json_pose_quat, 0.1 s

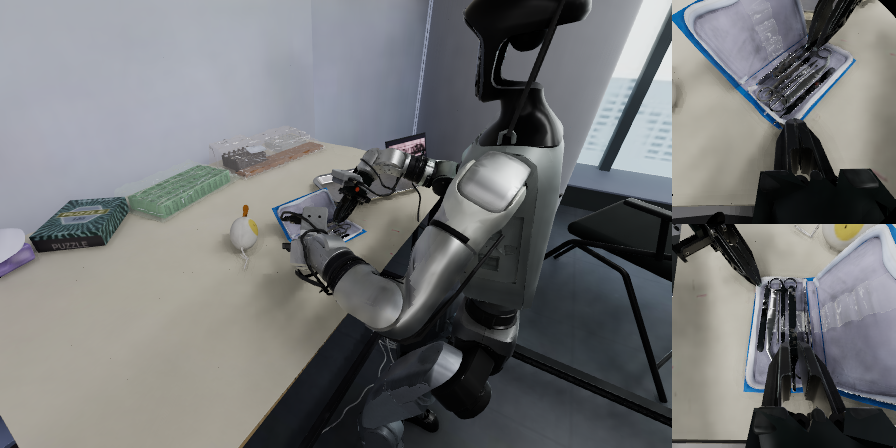R 324 -39 29, 20 72 -67, 96 -29 -2, 8. L 302 83 12, 36 -71 -61, -89 -46 0, 0. Camera -26 552 442, 44 -73 -53, -86 -52 0
{"right": {"position": [0.324, -0.039, 0.029], "rotation": [0.249, -0.735, -0.542, -0.323], "gripper": 0.008}, "left": {"position": [0.302, 0.083, 0.012], "rotation": [0.232, 0.766, -0.466, 0.377], "gripper": 0.000}}

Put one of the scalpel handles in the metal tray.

{"right": {"position": [0.324, -0.041, 0.056], "rotation": [0.247, -0.735, -0.542, -0.323], "gripper": 0.000}, "left": {"position": [0.300, 0.085, 0.026], "rotation": [0.232, 0.773, -0.463, 0.368]}}
